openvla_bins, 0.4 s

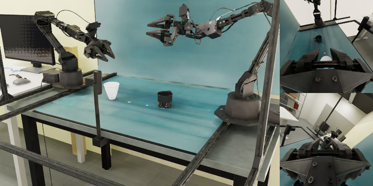R 41 -276 1263, -99 -9 9, 12 -82 56, 47. L -147 -171 1428, 74 56 -37, -63 38 -68, 42. Camera 511, -2 -95 -32

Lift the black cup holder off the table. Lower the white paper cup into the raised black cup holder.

115 159 151 140 102 80 176 122 146 130 153 134 146 160
